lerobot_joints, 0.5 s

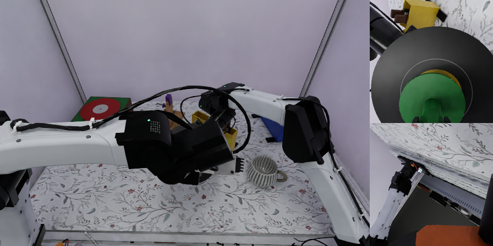R joints 38 137 125 -79 -63 49, 271 5 159, -58 69 -43, -43 -71 -56, 20. L joints -82 107 105 -63 -43 28, 179 -8 250, 71 -20 -68, -68 8 -73, 20. Camera -166 -6 654, 76 3 -65, 3 -100 -2
{"right_j1.pos": 38.5, "right_j2.pos": 137.0, "right_j3.pos": 125.0, "right_j4.pos": -78.9, "right_j5.pos": -63.2, "right_j6.pos": 48.6, "right_grip.pos": 21, "left_j1.pos": -82.1, "left_j2.pos": 107.4, "left_j3.pos": 104.9, "left_j4.pos": -62.9, "left_j5.pos": -43.5, "left_j6.pos": 27.8, "left_grip.pos": 21}

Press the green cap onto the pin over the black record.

{"right_j1.pos": 38.1, "right_j2.pos": 137.0, "right_j3.pos": 125.0, "right_j4.pos": -78.9, "right_j5.pos": -63.2, "right_j6.pos": 48.6, "right_grip.pos": 0, "left_j1.pos": -81.2, "left_j2.pos": 106.1, "left_j3.pos": 101.6, "left_j4.pos": -60.0, "left_j5.pos": -42.0, "left_j6.pos": 29.4, "left_grip.pos": 0}
